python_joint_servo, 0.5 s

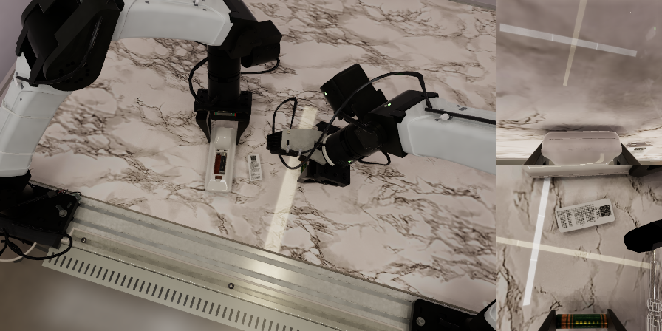R joints 50 107 62 -29 -21 -48, 204 -74 34, -10 44 -89, 98 18 -2, 41. L joints -44 135 102 -73 23 -54, 232 92 14, -44 -11 -89, 23 -97 0, 51. Camera -101 -39 701, 39 9 -92, 28 -96 2
right.servo_j([0.868, 1.868, 1.091, -0.503, -0.370, -0.836])
right.gripper.move(0.041)
left.servo_j([-0.769, 2.356, 1.776, -1.275, 0.397, -0.935])
left.gripper.move(0.051)

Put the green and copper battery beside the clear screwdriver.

right.servo_j([0.856, 1.890, 1.028, -0.431, -0.376, -0.858])
right.gripper.move(0.037)
left.servo_j([-0.774, 2.365, 1.774, -1.269, 0.375, -0.928])
left.gripper.move(0.030)
